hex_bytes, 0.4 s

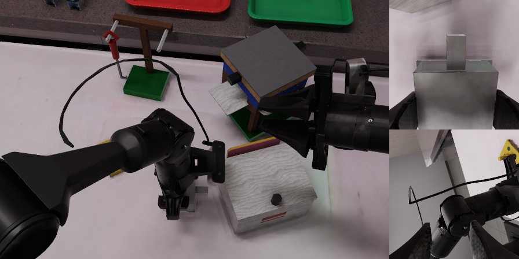R 102 444 290, -89 29 35, 18 93 -32, 35. L -31 698 282, 4 100 1, -3 1 -100, 62. Camera 752, 0 86 51, 100 0 0

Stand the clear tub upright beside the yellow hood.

800800800800800800A417E281B617B079968E6CAE
